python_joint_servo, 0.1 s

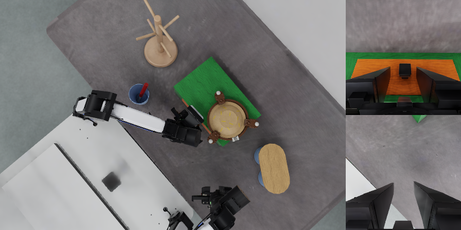R joints -1 63 66 -81 -11 131, 196 -273 183, 17 19 -97, 75 -66 0, 34. L joints -57 116 84 -35 -29 -49, 317 -38 59, 56 -3 -83, 4 100 -1, 43. Camera 176 -70 1286, 7 9 -99, 75 -66 0
right.servo_j([-0.019, 1.107, 1.144, -1.410, -0.198, 2.295])
right.gripper.move(0.034)
left.servo_j([-0.997, 2.023, 1.458, -0.612, -0.510, -0.857])
left.gripper.move(0.043)

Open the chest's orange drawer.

right.servo_j([-0.022, 1.104, 1.145, -1.404, -0.197, 2.301])
right.gripper.move(0.035)
left.servo_j([-0.998, 2.032, 1.460, -0.622, -0.528, -0.854])
left.gripper.move(0.042)
